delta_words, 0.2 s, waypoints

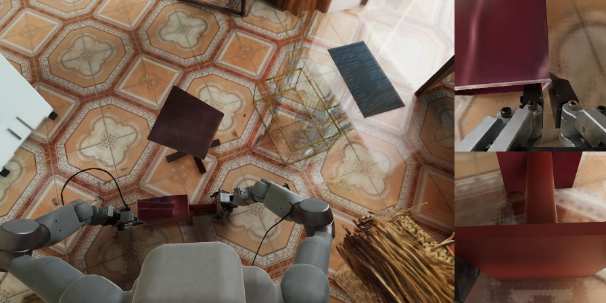R -63 1474 357, -76 64 -8, -11 0 99, 97. L -365 1437 283, 60 80 5, 7 0 -100, 8. Camera 1511, 1 92 40, 100 -1 0

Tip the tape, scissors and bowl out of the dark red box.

R left 2 away 2 tipaway 1 close 41 L right 5 up 1 away 1 tipright 1 open 24
